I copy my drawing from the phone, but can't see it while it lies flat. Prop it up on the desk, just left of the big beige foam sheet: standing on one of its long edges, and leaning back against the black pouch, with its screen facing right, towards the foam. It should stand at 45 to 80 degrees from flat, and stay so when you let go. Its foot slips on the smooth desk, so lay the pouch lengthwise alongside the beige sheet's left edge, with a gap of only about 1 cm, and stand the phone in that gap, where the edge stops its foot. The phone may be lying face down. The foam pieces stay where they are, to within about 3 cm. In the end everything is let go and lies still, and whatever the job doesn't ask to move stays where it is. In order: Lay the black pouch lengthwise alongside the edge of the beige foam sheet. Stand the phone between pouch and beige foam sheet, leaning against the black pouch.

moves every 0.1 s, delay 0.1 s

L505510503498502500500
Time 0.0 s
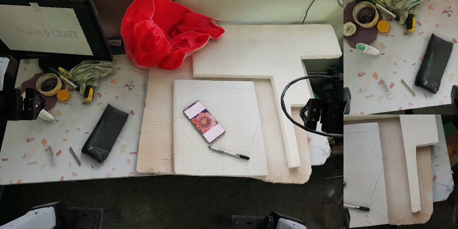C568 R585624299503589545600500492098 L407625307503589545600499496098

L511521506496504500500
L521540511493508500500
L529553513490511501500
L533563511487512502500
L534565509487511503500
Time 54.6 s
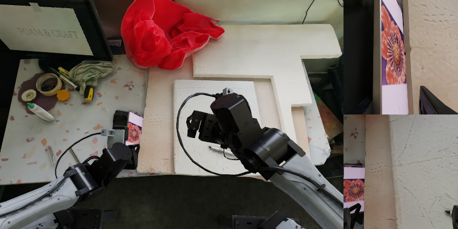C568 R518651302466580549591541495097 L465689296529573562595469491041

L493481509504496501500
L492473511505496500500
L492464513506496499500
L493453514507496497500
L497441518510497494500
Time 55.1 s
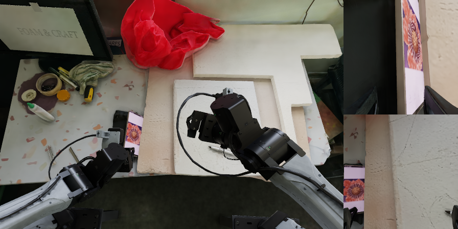C568 R518651302466580549591541495097 L458689292523578558597476493046

L498430518512497492500
L494427514512497493500
L495433512512498493500
L497438514512498493500
L500451514511498494500
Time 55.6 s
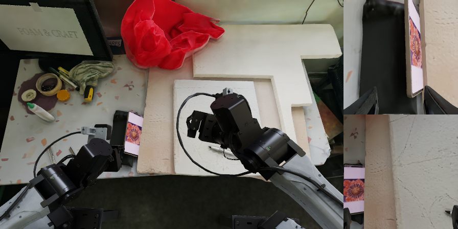C568 R518651302466580549591541495097 L453676291524578558597475494046

L503460515511497495500
L504465515510497495500
L504466515510497495500
L504466515510497495500
L504465516510497495500
L502470514509497496500
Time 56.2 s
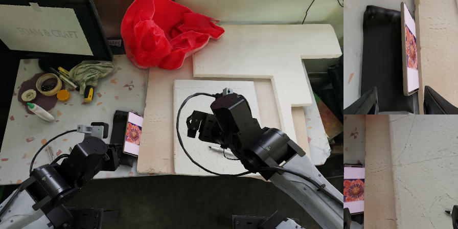C568 R518651302466580549591541495097 L453671292526576559596472493046

L499481510507497498500
L498490506504497500500
L499495504503498500500
L500496503
hold
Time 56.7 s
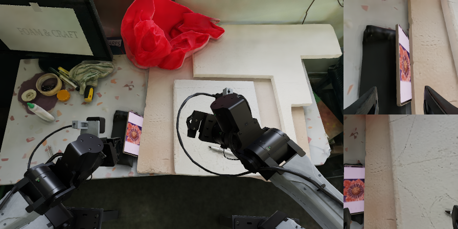C568 R518651302466580549591541495097 L454665295526571565595471493046

hold
hold
hold
L496507505494501505490
L491514510488502510490
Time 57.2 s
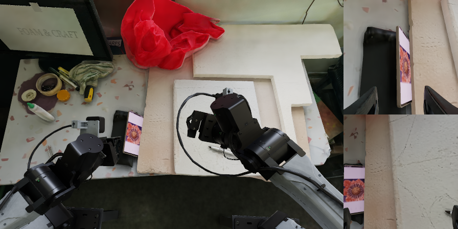C568 R518651302466580549591541495097 L453664295526571566596471494044

L482528519476505517468
L477540523466508521473
L475546524460511517478
L476547524458513510490
L484544516466512503500
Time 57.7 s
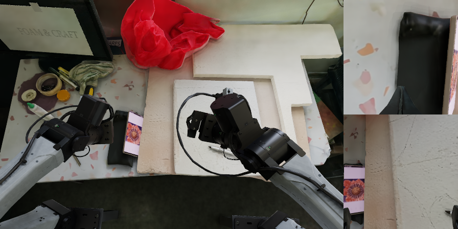C568 R518651302466580549591541495097 L442677306502595532600497502000

L493541509475510498500
L502535499484508497500
L504533495488505497500
L506527493490503498500
L506523493492502498500
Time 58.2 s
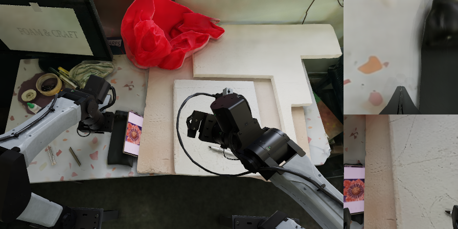C568 R518651302466580549591541495097 L438692311498600505600502495000

L507518494494501498500
L508513494495501497500
L509510493495501497500
L510508493496501497500
L512507494496501497500
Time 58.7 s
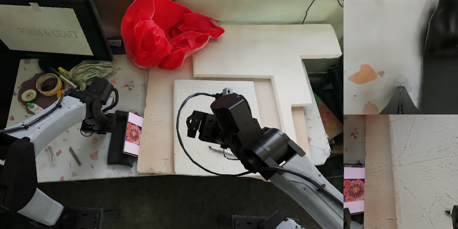C568 R518651302466580549591541495097 L438696311498600502600502494000

L513506494496500498500
L511506494496500498500
L510506493496499498500
L507506492496499498500
L506506492496499498500
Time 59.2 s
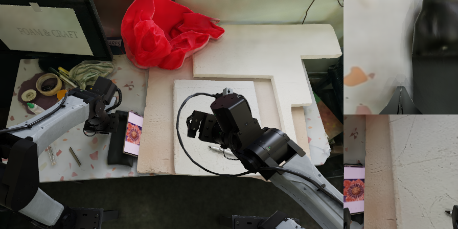C568 R518651302466580549591541495097 L440696311498600502600502493000

L506506493496500498500
L506506493496500498500
L505506493496500498500
L503503495497500498500
L501502496
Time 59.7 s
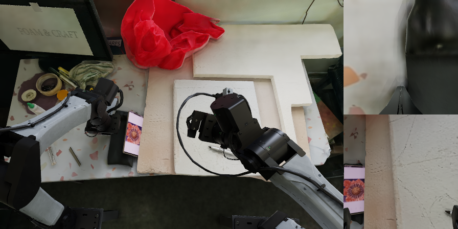C568 R518651302466580549591541495097 L442697310500600500600500493000

L500501498
L500501498
L500501498
L500501498
L500501498
L500501498
hold
L500501498
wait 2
L501501499
L502501499
L504501499
L505501499
L506501499
L506500499
L506500499
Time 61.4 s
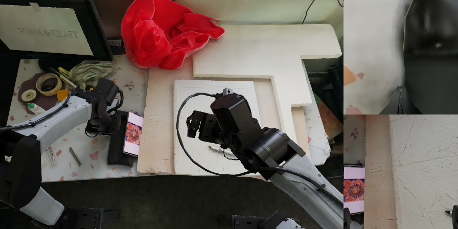C568 R518651302466580549591541495097 L442697310500600500600500494000

L506500499
L503497500
L501495499
L495484500
L489473502
L484457506506500500514
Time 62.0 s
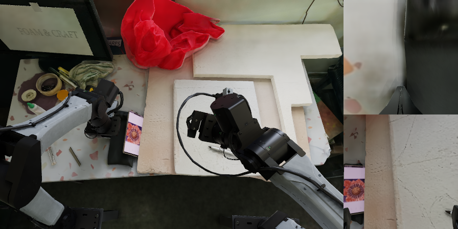C568 R518651302466580549591541495097 L442697306500600494600500494000

L480443512511500499505
L477435512519500499540
L476435509525501499540
L477445504524501501540
L477459498519501503540
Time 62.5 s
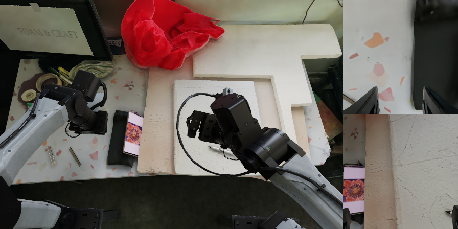C568 R518651302466580549591541495097 L437676307505600508600495493049

L480481496509500505535
L483494497504499506516
L485498499503499505500
L485498499503499505500
L486498500503499505500
